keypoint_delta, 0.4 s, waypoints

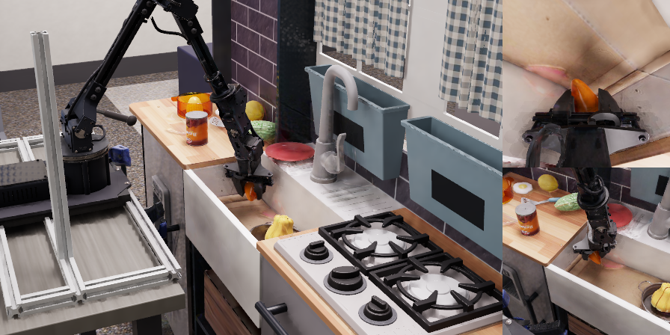R 1 616 1281, 14 94 32, -91 0 42, 29. Camera 697, 0 41 91, 100 0 0

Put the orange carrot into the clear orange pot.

R490448489476495526528495500
